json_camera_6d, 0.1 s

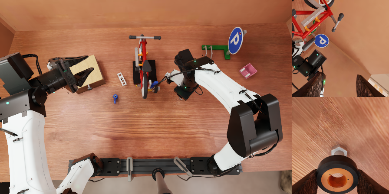R 174 -17 761, 2 32 95, 67 -71 22, 43. L -186 -105 519, 70 -53 48, -23 -80 -56, 41. Camera 786, -2 -32 -95
{"right": {"position": [0.174, -0.017, 0.761], "rotation": [-0.741, -0.631, 0.231, 0.672, -0.707, 0.223], "gripper": 0.043}, "left": {"position": [-0.186, -0.105, 0.519], "rotation": [-0.679, -0.283, 0.677, -0.226, -0.798, -0.559], "gripper": 0.041}}

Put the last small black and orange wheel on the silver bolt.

{"right": {"position": [0.176, -0.016, 0.765], "rotation": [-0.736, -0.635, 0.233, 0.676, -0.703, 0.220], "gripper": 0.037}, "left": {"position": [-0.185, -0.105, 0.519], "rotation": [-0.680, -0.282, 0.677, -0.226, -0.798, -0.559], "gripper": 0.042}}
